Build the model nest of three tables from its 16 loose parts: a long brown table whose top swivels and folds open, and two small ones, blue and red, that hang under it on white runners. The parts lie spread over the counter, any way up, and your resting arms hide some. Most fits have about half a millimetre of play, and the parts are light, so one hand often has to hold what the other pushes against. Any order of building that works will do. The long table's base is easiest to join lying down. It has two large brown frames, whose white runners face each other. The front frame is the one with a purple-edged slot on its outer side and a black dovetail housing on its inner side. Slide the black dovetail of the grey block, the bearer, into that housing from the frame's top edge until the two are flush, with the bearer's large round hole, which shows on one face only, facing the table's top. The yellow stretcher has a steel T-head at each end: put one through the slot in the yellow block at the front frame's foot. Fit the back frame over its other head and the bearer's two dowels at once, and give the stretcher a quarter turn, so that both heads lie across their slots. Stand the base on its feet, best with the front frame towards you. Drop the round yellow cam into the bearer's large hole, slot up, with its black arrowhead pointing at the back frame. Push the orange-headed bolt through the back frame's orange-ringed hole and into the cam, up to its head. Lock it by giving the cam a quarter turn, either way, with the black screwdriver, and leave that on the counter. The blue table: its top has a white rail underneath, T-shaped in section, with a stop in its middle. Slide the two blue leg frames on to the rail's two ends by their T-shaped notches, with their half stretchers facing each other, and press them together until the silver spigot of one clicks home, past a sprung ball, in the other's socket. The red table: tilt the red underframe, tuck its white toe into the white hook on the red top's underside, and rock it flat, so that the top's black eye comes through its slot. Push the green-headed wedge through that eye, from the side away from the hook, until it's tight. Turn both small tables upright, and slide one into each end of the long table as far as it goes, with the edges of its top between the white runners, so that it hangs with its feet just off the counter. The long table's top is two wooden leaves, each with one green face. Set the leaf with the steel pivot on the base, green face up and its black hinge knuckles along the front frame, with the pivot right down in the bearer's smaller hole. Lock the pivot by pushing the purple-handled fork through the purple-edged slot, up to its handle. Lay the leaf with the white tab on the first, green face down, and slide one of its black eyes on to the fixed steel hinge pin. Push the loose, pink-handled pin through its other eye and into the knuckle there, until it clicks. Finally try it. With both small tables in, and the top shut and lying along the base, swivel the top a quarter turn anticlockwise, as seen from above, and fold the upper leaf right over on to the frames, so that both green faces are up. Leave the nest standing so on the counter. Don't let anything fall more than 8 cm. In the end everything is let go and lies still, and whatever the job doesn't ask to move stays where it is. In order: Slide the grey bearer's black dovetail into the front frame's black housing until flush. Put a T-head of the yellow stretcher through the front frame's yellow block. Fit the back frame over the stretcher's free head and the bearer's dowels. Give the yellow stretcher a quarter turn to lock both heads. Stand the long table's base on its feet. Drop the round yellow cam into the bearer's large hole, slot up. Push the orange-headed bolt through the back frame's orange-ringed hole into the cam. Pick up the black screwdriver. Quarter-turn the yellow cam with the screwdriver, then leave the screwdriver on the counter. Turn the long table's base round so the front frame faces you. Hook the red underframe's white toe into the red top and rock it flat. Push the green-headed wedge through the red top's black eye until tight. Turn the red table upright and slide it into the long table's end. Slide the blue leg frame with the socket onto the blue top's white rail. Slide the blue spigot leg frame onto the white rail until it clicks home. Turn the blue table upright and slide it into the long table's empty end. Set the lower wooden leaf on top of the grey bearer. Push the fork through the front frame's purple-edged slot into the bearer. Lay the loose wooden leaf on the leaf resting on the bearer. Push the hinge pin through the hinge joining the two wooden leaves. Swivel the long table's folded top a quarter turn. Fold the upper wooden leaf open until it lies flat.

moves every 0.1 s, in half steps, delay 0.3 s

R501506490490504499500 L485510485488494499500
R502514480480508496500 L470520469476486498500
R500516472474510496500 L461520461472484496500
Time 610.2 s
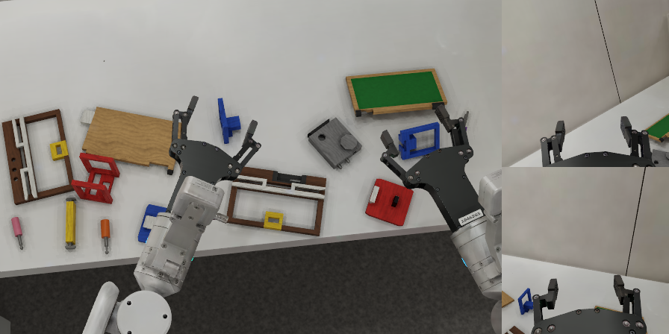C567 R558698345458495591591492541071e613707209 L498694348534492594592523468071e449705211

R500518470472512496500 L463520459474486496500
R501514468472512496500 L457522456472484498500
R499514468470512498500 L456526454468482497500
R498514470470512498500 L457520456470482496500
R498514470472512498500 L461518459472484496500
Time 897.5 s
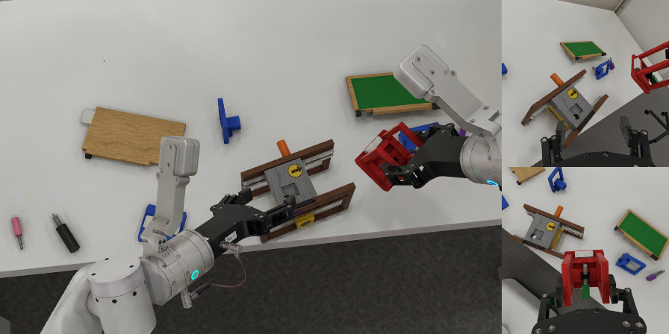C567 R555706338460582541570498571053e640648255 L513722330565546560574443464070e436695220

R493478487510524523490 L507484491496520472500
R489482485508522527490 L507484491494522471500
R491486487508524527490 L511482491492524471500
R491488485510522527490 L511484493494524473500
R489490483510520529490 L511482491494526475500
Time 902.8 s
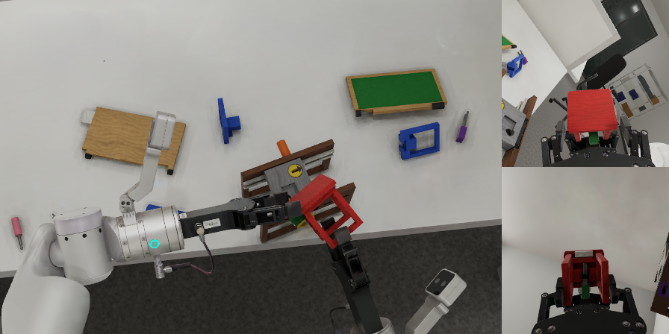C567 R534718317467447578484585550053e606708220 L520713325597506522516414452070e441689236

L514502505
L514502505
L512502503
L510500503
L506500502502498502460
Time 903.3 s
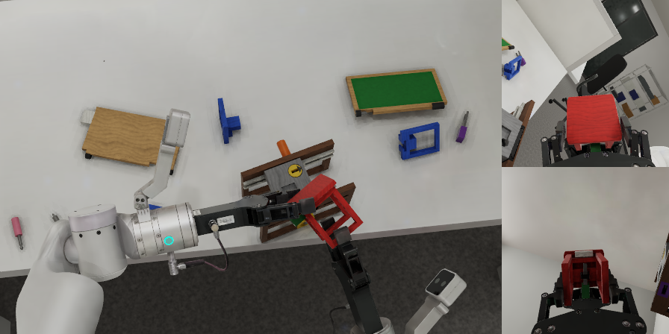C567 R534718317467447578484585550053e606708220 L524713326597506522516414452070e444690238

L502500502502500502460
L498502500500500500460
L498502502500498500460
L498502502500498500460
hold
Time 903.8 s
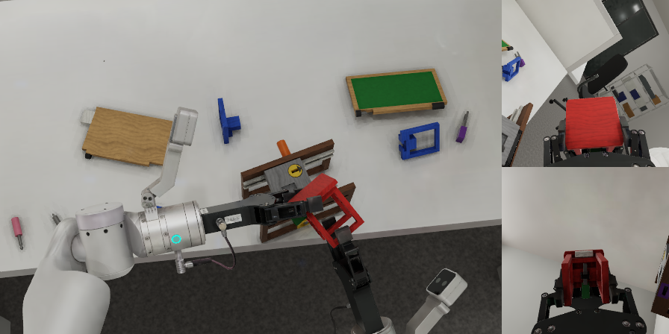C567 R534718317467447578484585550053e606708220 L526713327597506522516414451065e445690238

hold
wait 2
R500500498500498500514
R500500498500498500513
R500500500500500500510
hold
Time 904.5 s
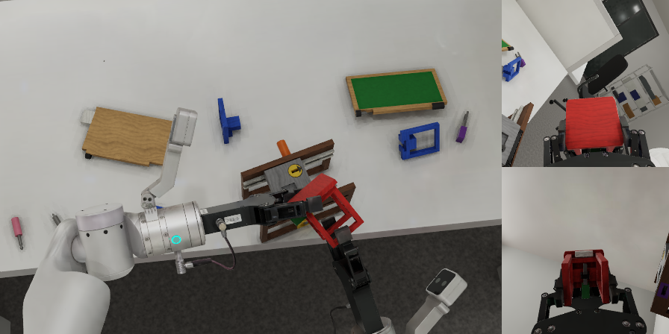C567 R534718317467447578484585550054e606708220 L525713327597506522516414451065e445690238

hold
R504502502
hold
R504504494
R507508487
R515522469
R520532453
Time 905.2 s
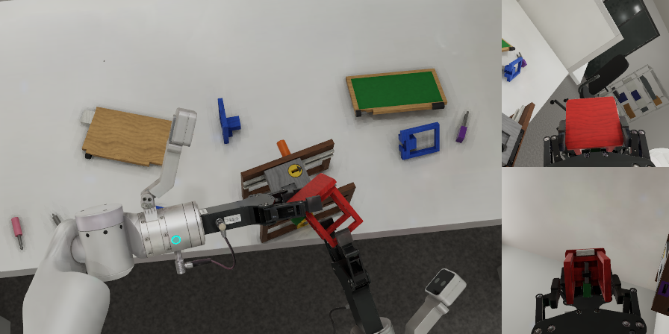C567 R534718317467447578484585550065e606708220 L525714327597506523517414451065e444690238

R510530475491506485506 L470494500511500509490
R498520502482510472506e526496472 L440490499523498518490
R494502505489506483500e518496479 L452492500519498516490
R500504506489508483500 L460504499521498516490
R493508513484510473500 L450516498526500520490
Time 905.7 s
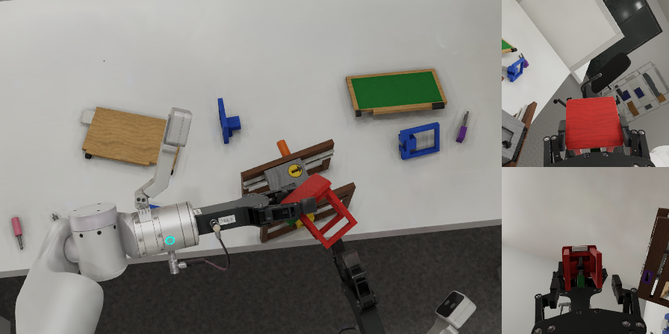C567 R536724312466453581492588547068e609708216 L521713327597509523520418447065e442689237

R489502513484508469500 L440530497528500524490
R489500515484506469500 L444532497530502527490
R489500515485504467500 L448532498530504527490
R489498515485504467500 L448534500528504526490
R491498517487502467500 L450540502528504526490
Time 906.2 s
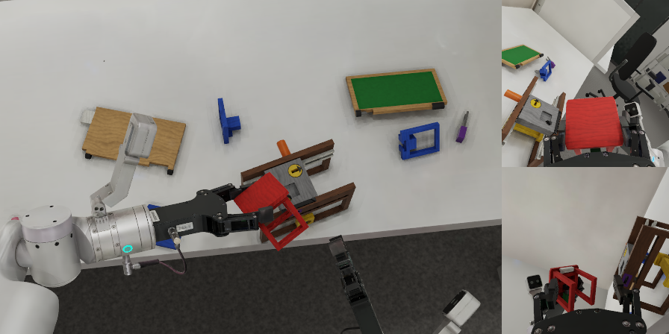C567 R534726315464473590517592534070e616705216 L508716327594521528535437430065e434685233

R489496517487500467500e521480532 L452542502528506526490
R491496517487500467500e518480530 L458546503526508526490
R491500517484500469500 L461548505526510526490
R489500517485496467500 L473554508526510526490
R487496517485496467500 L481560512526512528490
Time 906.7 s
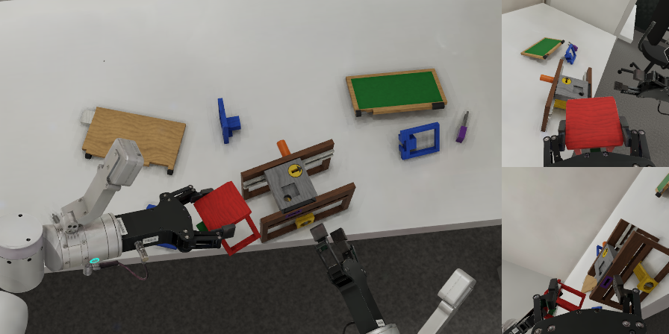C567 R532728320463499593547586519070e623700225 L495726327588535531542468416065e429682232

R489496517488496471500 L513560517518510522490
R489494515490494475500 L534554525511506513490
R493498511490494477500 L544552522509508511490
R491496513488492475500 L527528514505504506490
R491502515484490469500 L511506507
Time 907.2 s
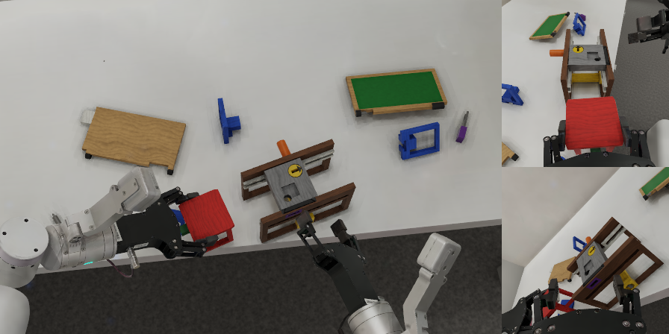C567 R530730324465524591570571509070e625695235 L490741330582548532539495408065e432682235

R490498519484490469500
R488496519484488469500
R484496519484486469500 L504498500
R486496521484486471500 L504498500
R488498521484486471500
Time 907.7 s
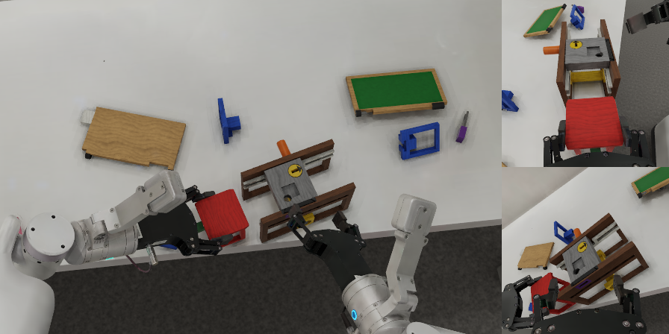C567 R529732327467546583586551505070e624690244 L494746332581550532537499407065e437683239

R488496521484484471500
R488496521484482473500
R490496523484482473500
R490498523482482474500
R488496523482480474500
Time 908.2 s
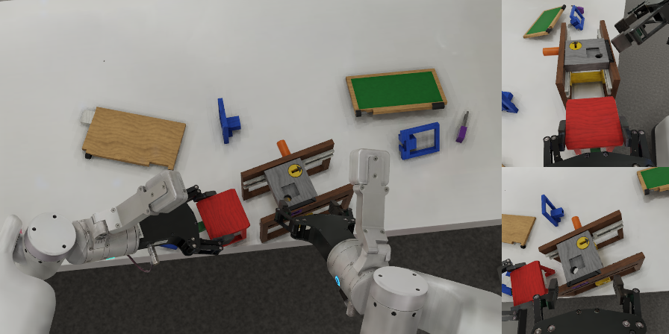C567 R526734330472567568595528512070e618683255 L495746332581550532537499407065e437683239

R490496521484480477500
R490496519486482481500
R493498515489486485500
R493498515489486487500
R493502511485484485500
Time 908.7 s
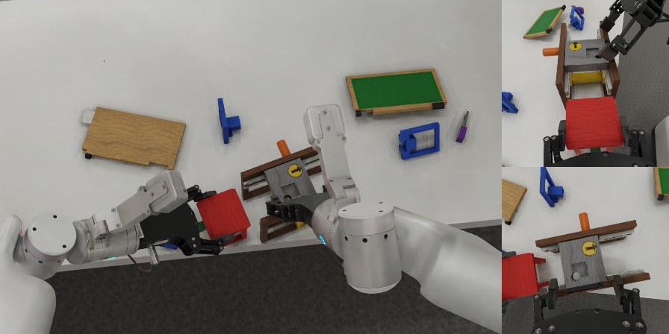C567 R524735335479583551596509526070e609676265 L495746332581550532537499407065e437683239

R493500513487486485500
R493498509495492494500
R496498504
hold
hold
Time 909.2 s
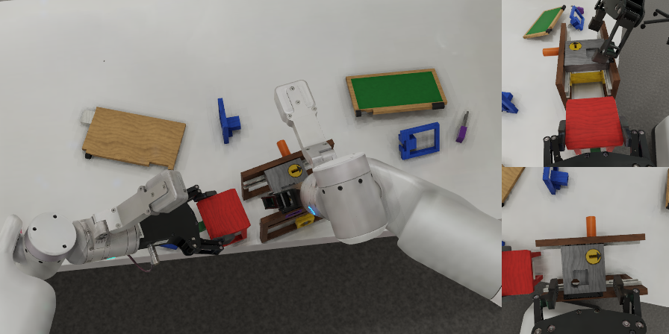C567 R523735338483591538593502537070e601670270 L495746332581550532537499407065e437683239

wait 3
R500512506
R497520512498502500500
R495522510
R494516505
R496514504
R496514504
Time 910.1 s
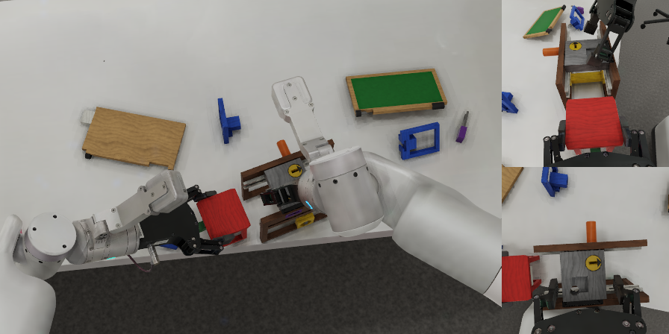C567 R523737340484591538593501536070e599670271 L495746332581550532537499407065e437683239

R496516502
R496516502
R496514502
R496512502
R496508500500500500460
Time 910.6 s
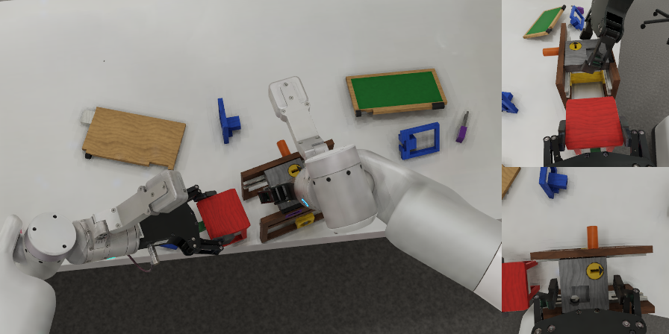C567 R522741341484591538593501537070e597671271 L495746332581550532537499407065e437683239

R498504498500500500460
R498502500500500500460
R498502500500500500460
R498502498500500500460
R500502498500500500460
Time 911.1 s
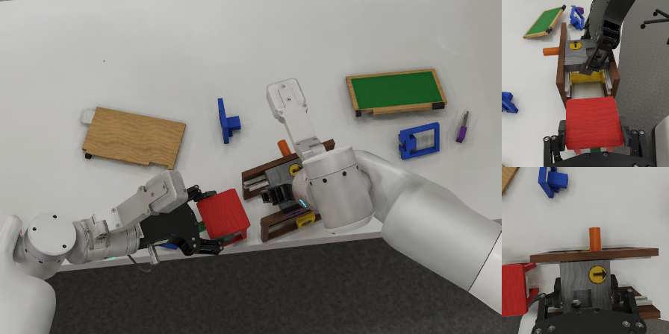C567 R522742342484591538593501537058e596671271 L495746332581550532537499407065e437683239

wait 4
L504504502
L509506507
L512504505
L512502503502502502490
L512506505
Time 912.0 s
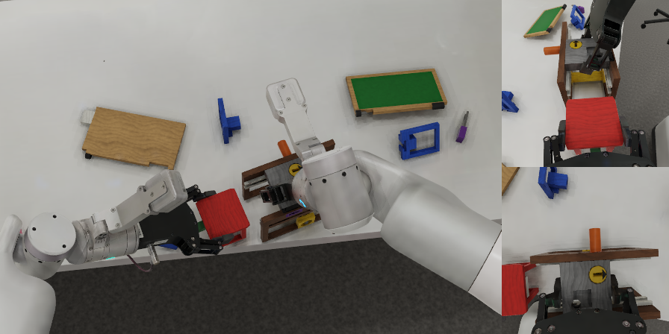C567 R522742342484591538593501537058e596671271 L495746332581550532537499407065e437683239

L512504503
L508502501
hold
hold
hold
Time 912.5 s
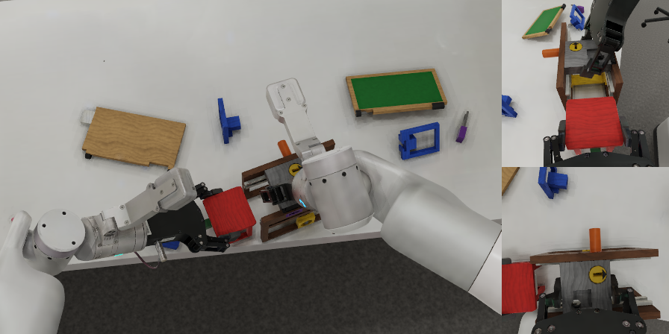C567 R522742342484591538593501537058e596671271 L497747333581550532537500407065e439683241

hold
L504500500
L506500500
L506500502
L504500502
L504500502
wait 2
